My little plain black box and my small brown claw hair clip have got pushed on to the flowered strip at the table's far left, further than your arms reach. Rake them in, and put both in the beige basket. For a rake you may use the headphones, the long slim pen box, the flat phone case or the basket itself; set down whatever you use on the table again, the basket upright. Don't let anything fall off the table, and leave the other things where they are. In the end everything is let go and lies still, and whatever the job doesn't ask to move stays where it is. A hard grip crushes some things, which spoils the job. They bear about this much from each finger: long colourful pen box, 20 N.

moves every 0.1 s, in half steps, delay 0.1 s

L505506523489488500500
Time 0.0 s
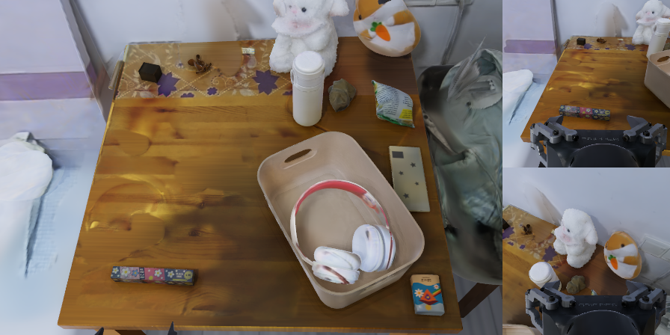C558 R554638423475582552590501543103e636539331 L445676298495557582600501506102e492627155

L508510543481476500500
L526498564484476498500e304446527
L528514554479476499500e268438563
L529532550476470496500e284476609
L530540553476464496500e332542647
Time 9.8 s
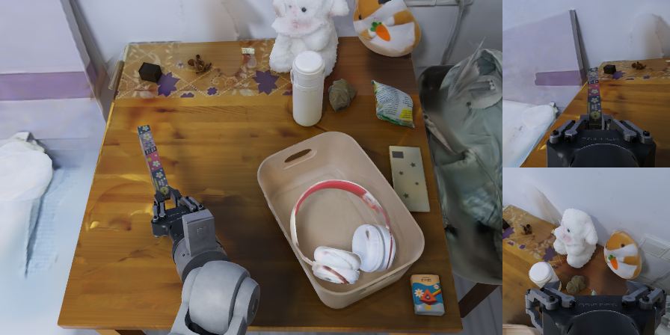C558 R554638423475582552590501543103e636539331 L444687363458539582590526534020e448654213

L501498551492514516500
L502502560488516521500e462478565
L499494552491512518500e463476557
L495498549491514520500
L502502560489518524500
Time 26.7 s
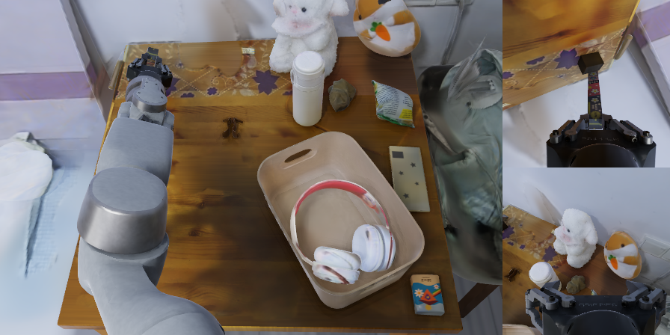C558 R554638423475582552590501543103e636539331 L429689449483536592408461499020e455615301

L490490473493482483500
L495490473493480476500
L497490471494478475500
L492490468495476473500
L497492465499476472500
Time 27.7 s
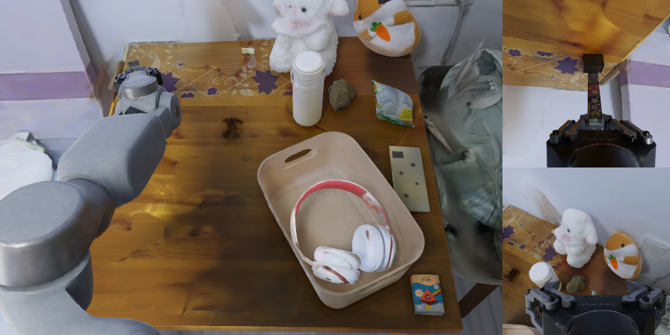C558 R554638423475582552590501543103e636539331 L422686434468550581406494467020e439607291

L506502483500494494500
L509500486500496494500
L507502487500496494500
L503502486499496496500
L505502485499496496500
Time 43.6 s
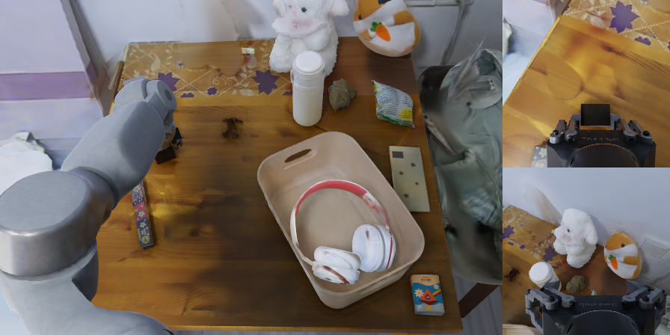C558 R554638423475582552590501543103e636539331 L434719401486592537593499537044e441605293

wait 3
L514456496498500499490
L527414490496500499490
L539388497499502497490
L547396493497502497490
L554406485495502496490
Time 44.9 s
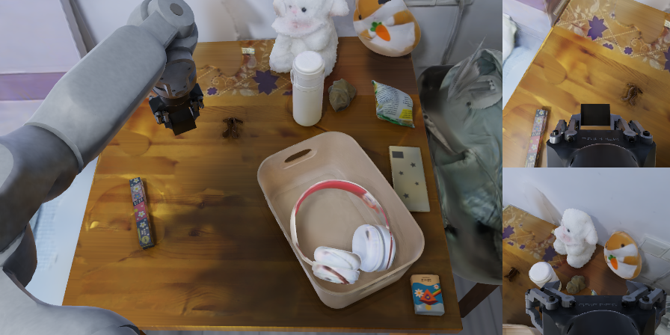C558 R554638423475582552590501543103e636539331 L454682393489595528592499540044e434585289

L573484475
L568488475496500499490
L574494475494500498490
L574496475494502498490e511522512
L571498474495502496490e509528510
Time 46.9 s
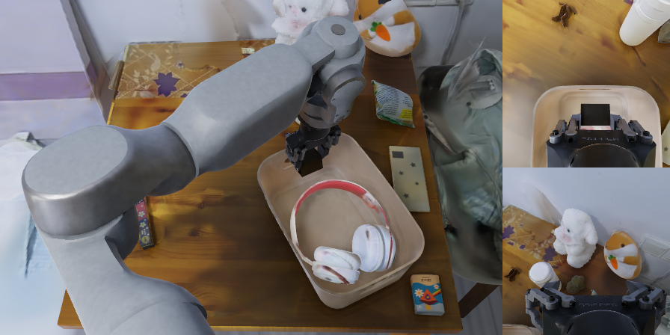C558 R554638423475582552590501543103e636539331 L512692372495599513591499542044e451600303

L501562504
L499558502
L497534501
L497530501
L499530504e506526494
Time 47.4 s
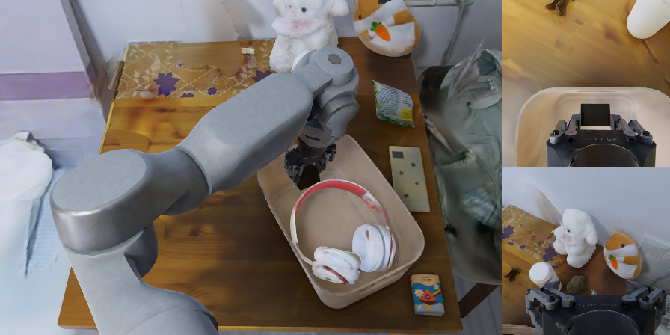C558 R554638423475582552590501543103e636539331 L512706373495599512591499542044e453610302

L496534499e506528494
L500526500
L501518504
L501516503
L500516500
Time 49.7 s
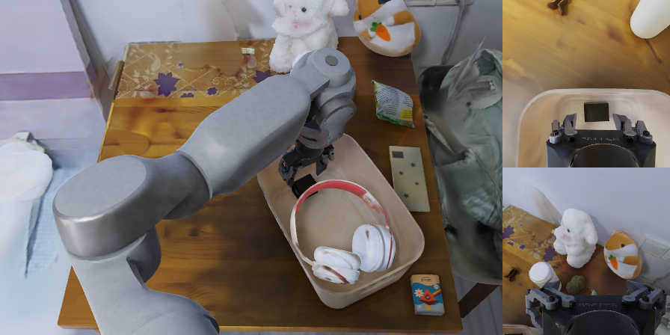C558 R554638423475582552590501543103e636539331 L511704373495599511591500542060e453610301

L492390510504508499500e480462497
L474396527508514501500e477458494
L459440539509516503500
L453478549511520504500
L445500547509520503500
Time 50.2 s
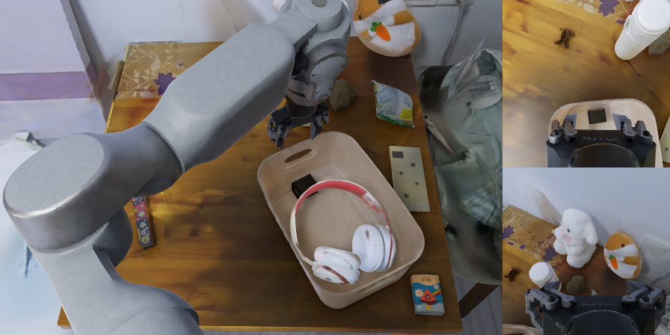C558 R554638423475582552590501543103e636539331 L506682379495598518595499531060e447600300

L457498532508512503500e483466494
L461500533508512501494e485464495
L452502545509518503494
L439506548509518503500
L459502532506512500500
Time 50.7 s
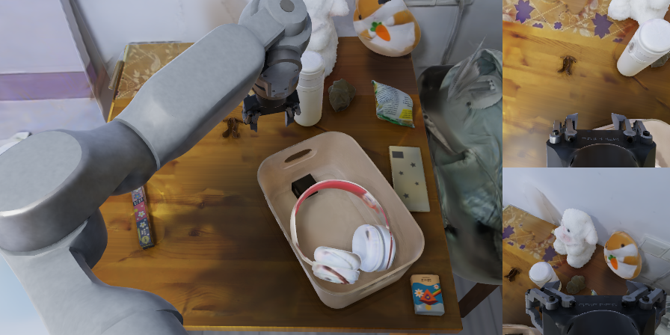C558 R554638423475582552590501543103e636539331 L495683389498596527599498515056e444594298

L450508533508510503500
L451520542509516503500
L438526544509516505500
L457514532508510503500
L460524528506508502500
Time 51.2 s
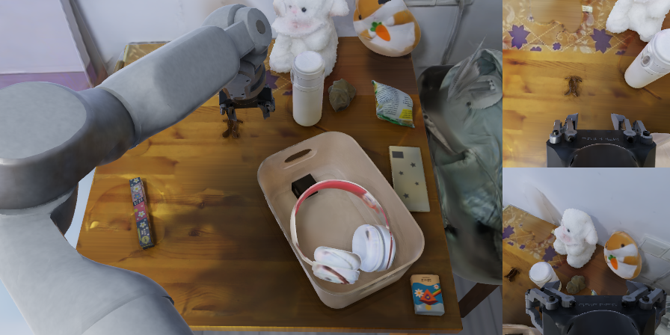C558 R554638423475582552590501543103e636539331 L484687399501594534600498501055e445580300

L467540533506512500500e515502512
L458552530506510500500e518506515
L467534522506506502500
L472528520504502501500
L485528520503504499500
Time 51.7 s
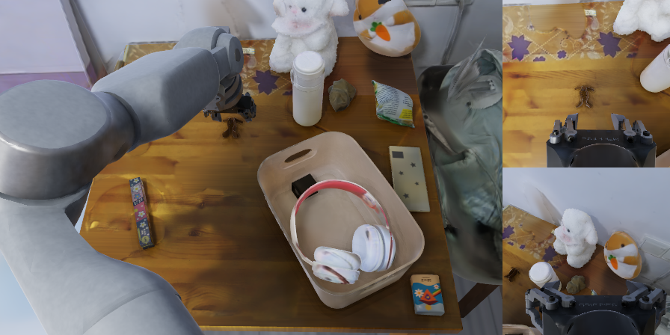C558 R554638423475582552590501543103e636539331 L477696405505592538600499492055e447581301

L482530515502504501500e522498516
L482522515e524490517
L483512513504502501500
L485508514
L489512507502502501500e514496509
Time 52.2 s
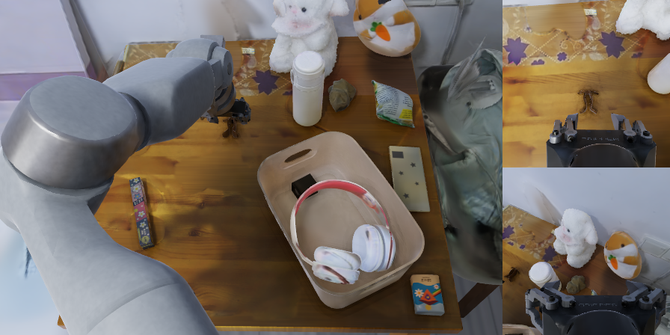C558 R554638423475582552590501543103e636539331 L474702408506591540599498488055e451582304

L493510508e519492511
L490506509
L490504509502502501500
L493508508
L496506505
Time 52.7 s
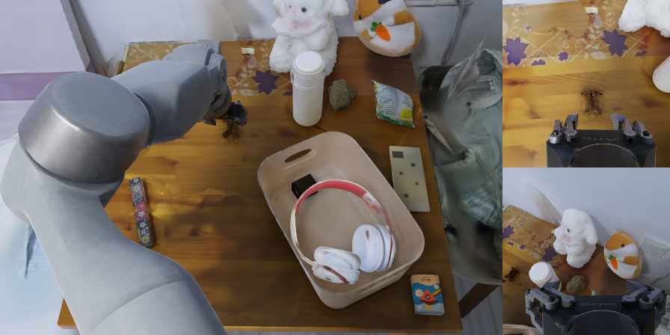C558 R554638423475582552590501543103e636539331 L472705409507591540599499486055e453582306

L499500504
L499498504e507492505
L499498504
L498494506
L500494506
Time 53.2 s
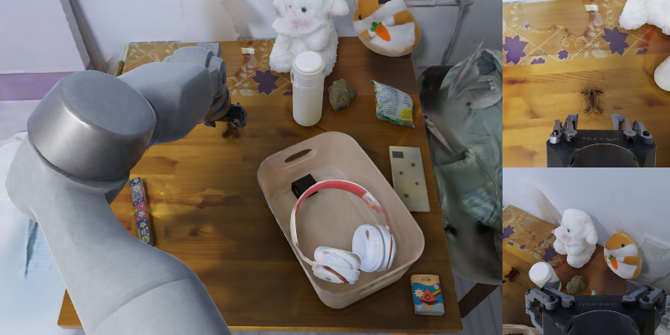C558 R554638423475582552590501543103e636539331 L472706409507591540599499486055e454582306

L499496502
hold
hold
hold
hold
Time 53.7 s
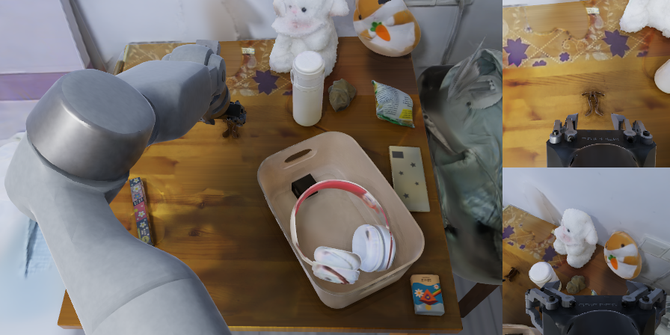C558 R554638423475582552590501543103e636539331 L472705410507591541599499486055e454582306

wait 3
L502522513
L503540522500498500500
L499544521
L493522514500496500500
L492516516
L497518516
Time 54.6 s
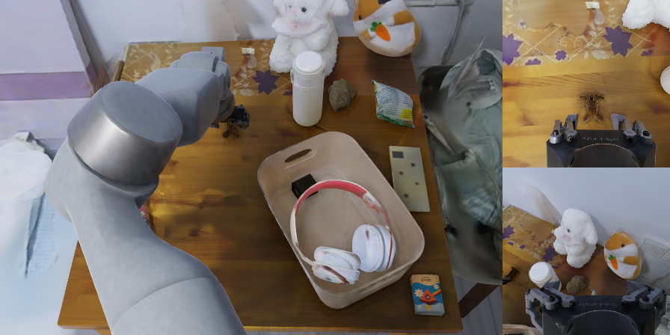C558 R554638423475582552590501543103e636539331 L473713413507591540599498487055e459589309

L500522511500498500500
L494516511
L497512509
L497510508
L497512508500498500500
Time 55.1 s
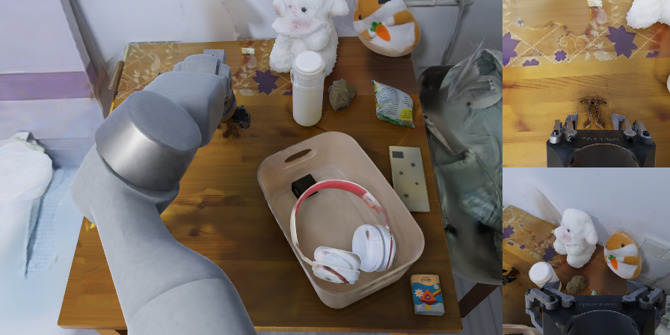C558 R554638423475582552590501543103e636539331 L473717416506591541599498488055e464595311

L498514506
L498512506
L497506503500498500460
L495502502501498503460
L497500501500500500460
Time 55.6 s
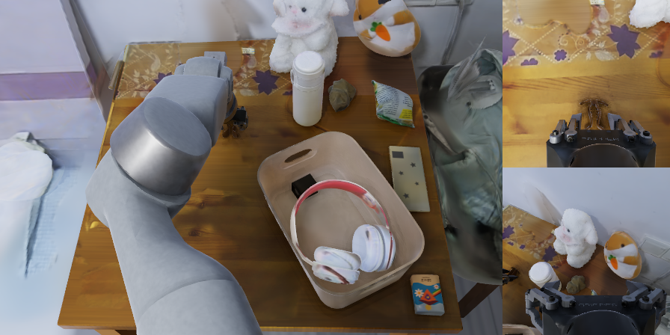C558 R554638423475582552590501543103e636539331 L473719418505591541599499490035e466598311

L504502499500500500475
L497500501500500500475
L503502499500500500475
hold
hold
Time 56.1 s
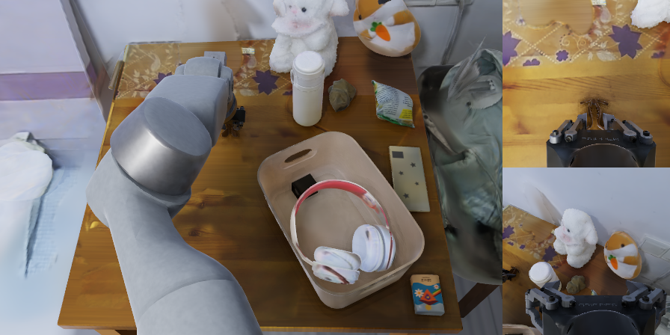C558 R554638423475582552590501543103e636539331 L472719418505591541599499490027e465597311

hold
hold
L511456487498496499490
L519412477496492499490
L527386478496494499490
L532394469496494499490
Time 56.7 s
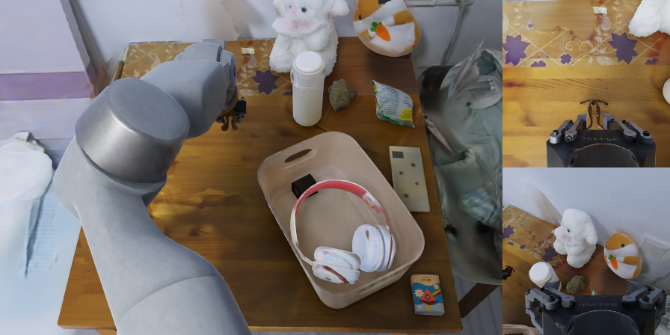C558 R554638423475582552590501543103e636539331 L474707415503592540600499495027e460587309

L537406456496492501490
L541408449494492500490
L556422437492492499490
L557432429494488500490
L557458429496490501490e477468475
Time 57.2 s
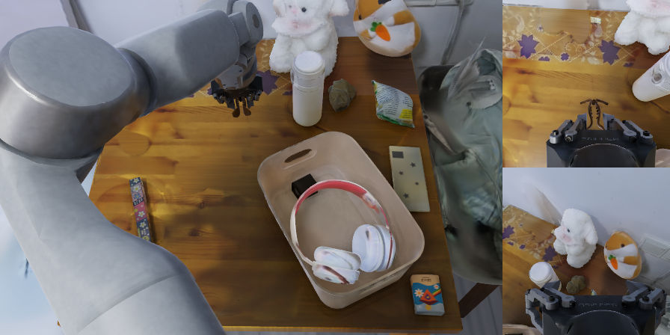C558 R554638423475582552590501543103e636539331 L483684403499593536600499506027e453568304

L550478437496492501490e477488481
L547488438494492498490
L530488464
L527492465498496499490
L532498452496492501490e480520491
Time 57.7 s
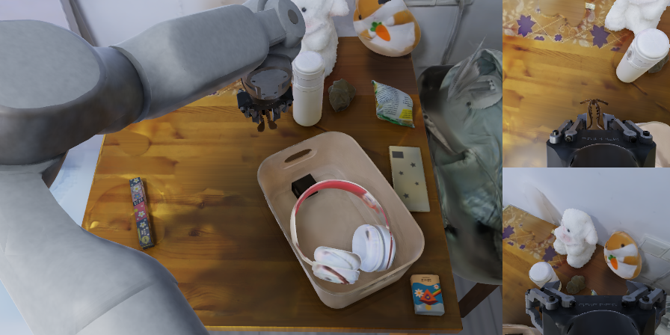C558 R554638423475582552590501543103e636539331 L494679389497595532599498513027e449563300

L544498441496492501490e475532491
L533502461497494497490
L533500461496496499490
L534498451496492501490
L546498440496492499490e480548495
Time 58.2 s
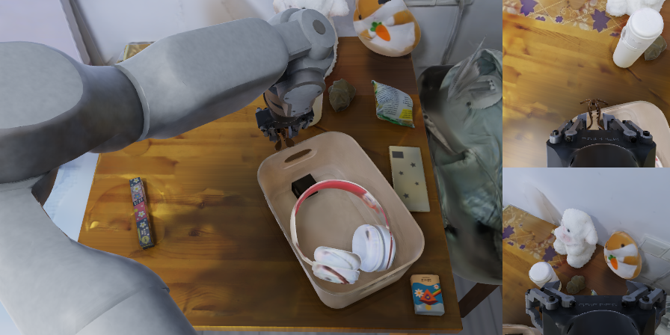C558 R554638423475582552590501543103e636539331 L501679379495596529598498520027e447566298

L528498463e473564493
L531504460497496497490
L538498452496492499490
L546498440496492501490e499544504
L528500463e493554502
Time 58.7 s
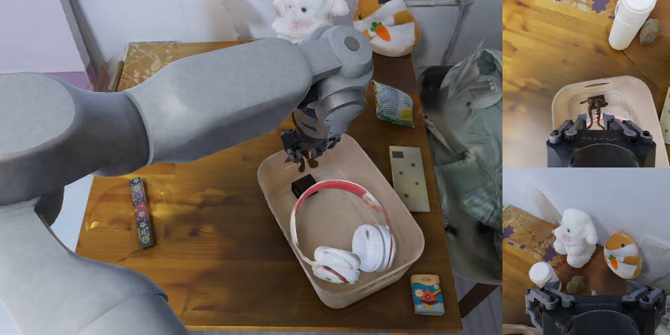C558 R554638423475582552590501543103e636539331 L511678365494596526596499528027e444574298

L533504461497496497490
L534500452496490499490
L546500440496492499490e509532510
L528500461e503536503
L523524470496496499490
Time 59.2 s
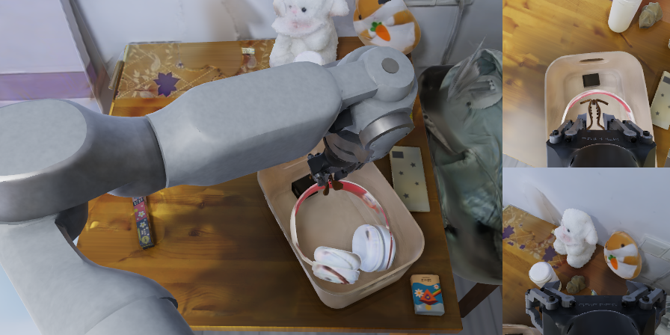C558 R554638423475582552590501543103e636539331 L520679353493597523594499534027e445584300

L523544470496492499490
L524548468496496501490
L509554486e508554503
L501564504e503562497
L492566504
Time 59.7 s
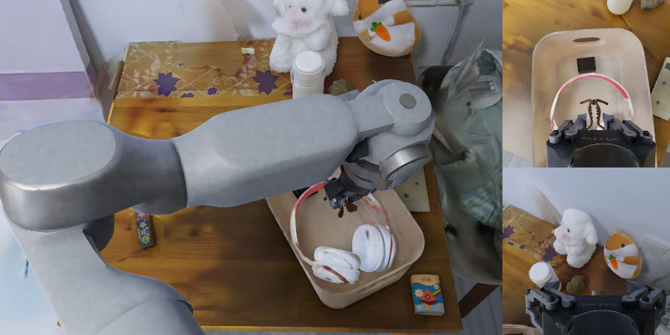C558 R554638423475582552590501543103e636539331 L525688348493598521593499536027e447592301

L492564512
L492566512
L490562509e506544494
L492536506e503534492
L494530504
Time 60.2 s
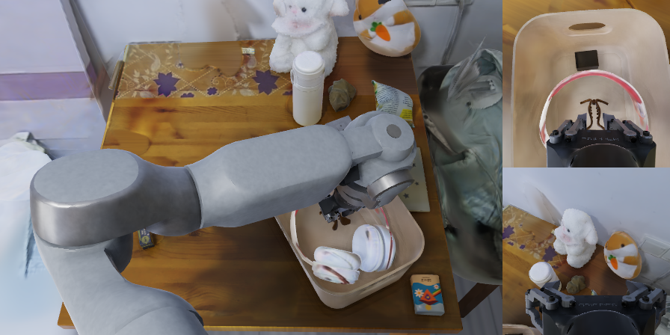C558 R554638423475582552590501543103e636539331 L524705350493598520593499537027e449604301

L495528509
L494532506
L494526506
L494520504
L494516504
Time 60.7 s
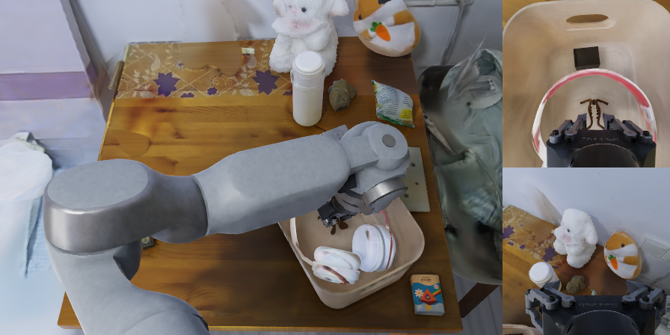C558 R554638423475582552590501543103e636539331 L524711351493598520593499537027e450607300

L495516502
L495516502e500516494
L495516502e500516494
L494514504
L496506505
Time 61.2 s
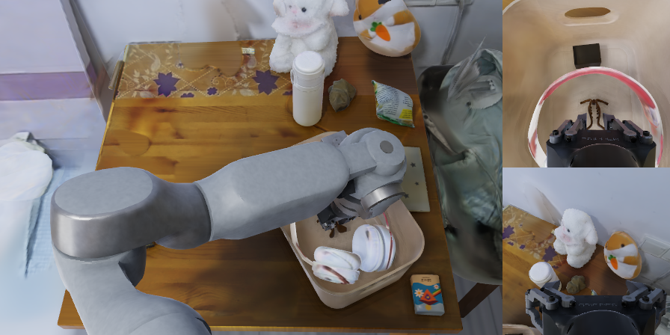C558 R554638423475582552590501543103e636539331 L523715351493598520593499537027e451610300

L497502503
hold
L497502501
L497502501
L495502502
L496502501
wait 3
L500500500500498500521
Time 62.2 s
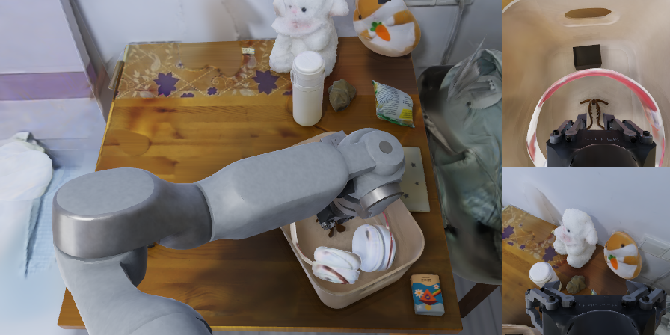C558 R554638423475582552590501543103e636539331 L523716352493598520593499537027e451611300

L500500500500498500521
L500500500500500500517
L500500500500500500505
hold
hold
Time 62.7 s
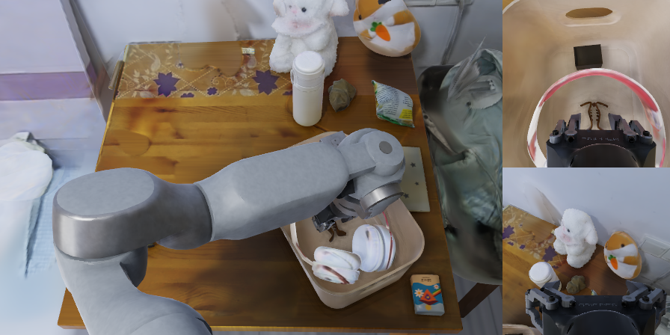C558 R554638423475582552590501543103e636539331 L523716352493598520593499538045e451610300

hold
L502458494
L504418489
L513394492
L513398488
L509400486e482466496
L507400487e483464494
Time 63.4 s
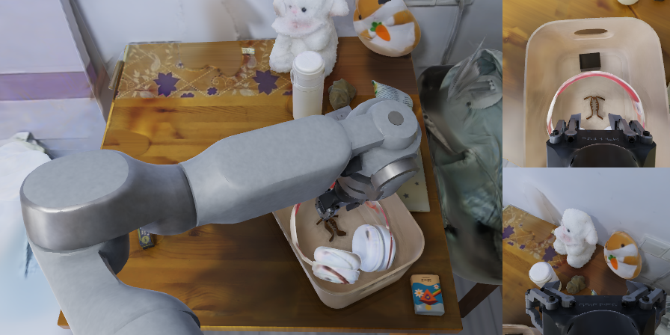C558 R554638423475582552590501543103e636539331 L523696349492598519592500538045e447602299

L484408484506502500515
L461414484512502502515
L459446484509502503531
L472472488508502503524
L477486492504502501515e480464485
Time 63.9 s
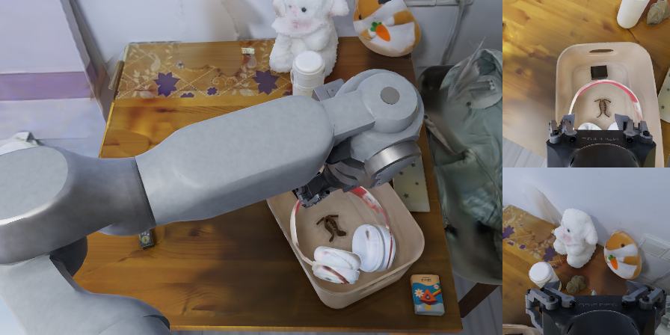C558 R554638423475582552590501543103e636539331 L516677346491596525592499538072e440593295

L481488493504502501505e483458488
L482488498
L487492493502500501500
L489492496
L491494497504500501500e492474493
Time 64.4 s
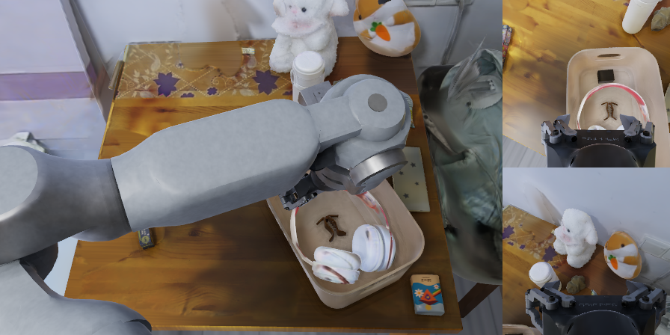C558 R554638423475582552590501543103e636539331 L512674345490596528592499538082e436588291

L491494497e494470494
L489492494
L492494497
L501498498
hold
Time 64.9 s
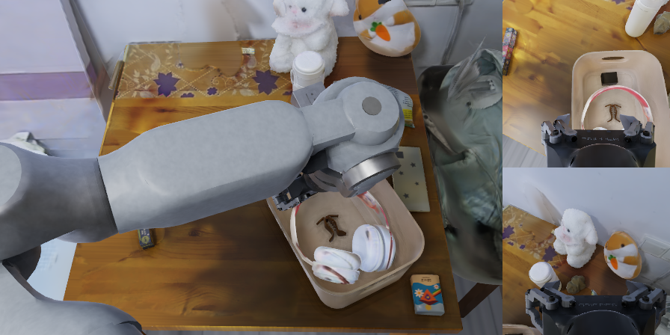C558 R554638423475582552590501543103e636539331 L509673344489595529592499538082e434584290

hold
hold
hold
hold
hold
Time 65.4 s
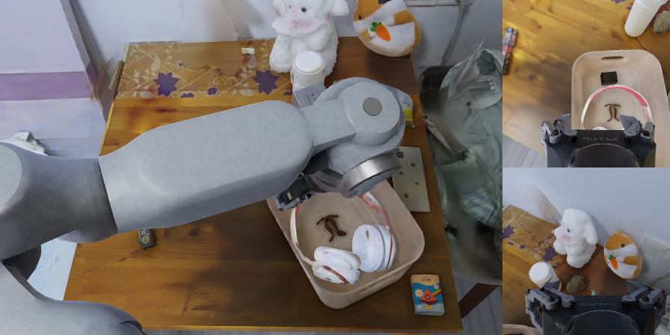C558 R554638423475582552590501543103e636539331 L509673344489595529592499538082e435584290

hold
hold
hold
hold
hold
